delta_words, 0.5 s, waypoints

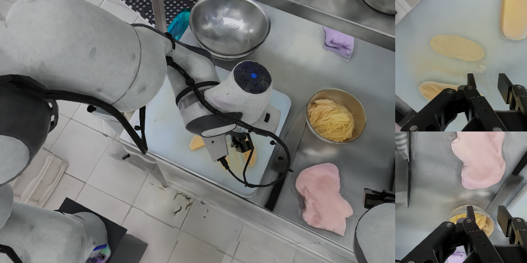R 370 632 95, 3 94 35, -99 -1 11, 34. L 95 808 280, 0 100 0, -41 0 91, 34. Camera 876, 0 94 35, 100 0 0

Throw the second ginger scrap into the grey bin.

R right 0 tipaway 0 open 1 L left 3 near 4 tipaway 0
